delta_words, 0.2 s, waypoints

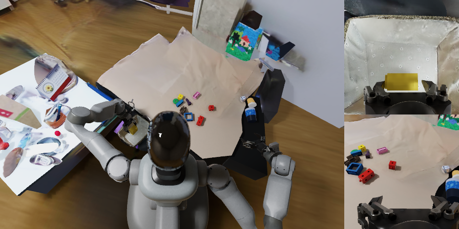R 491 1096 452, -23 60 77, 96 -1 29, 97. L -284 1402 621, 21 97 -15, -59 0 -81, 75. Camera 1301, 2 88 48, 100 -2 0

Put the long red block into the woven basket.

L right 3 up 21 away 1 tipaway 0 open 1
